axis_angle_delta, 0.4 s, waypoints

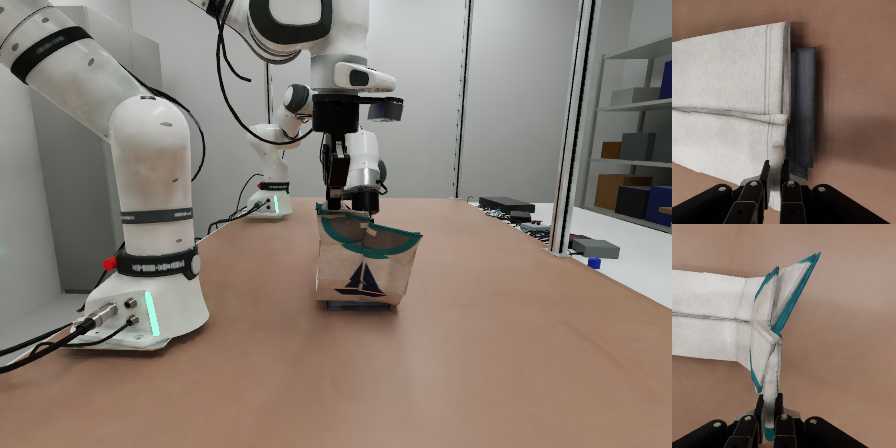R 302 -524 241, -3 4 -100, 20 -98 -4, 12. L 377 -207 52, 4 -44 -90, -6 89 -44, 12. Camera 331 -1159 340, -4 98 -21, 100 4 0

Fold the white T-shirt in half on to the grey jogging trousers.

right position: 0.3 0.1 -0.3; rotation: -0.73 -0.66 0.18 3.0; gripper: 0.0
left position: 0.6 -0.7 -1.1; rotation: -0.96 0.28 -0.02 1.5; gripper: 0.0
